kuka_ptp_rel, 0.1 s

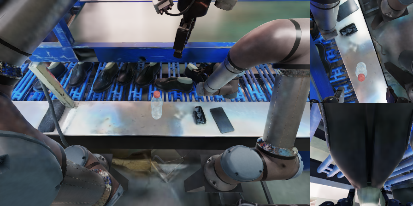R joints -86 -128 -122 28 116 -21, 640 -269 70, 64 49 -59, -61 79 0, 41. L joints -130 -90 -68 -114 95 -109, 281 -76 490, 3 10 -99, -94 35 0, 69. Camera -117 -3 774, 56 1 -83, 1 -100 -1

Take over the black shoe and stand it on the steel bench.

R: PTP_REL {A1 0.01, A2 0.02, A3 0.01, A4 -0.14, A5 -0.02, A6 -0.01}
R: GRIP(1.7)
L: GRIP(69.6)
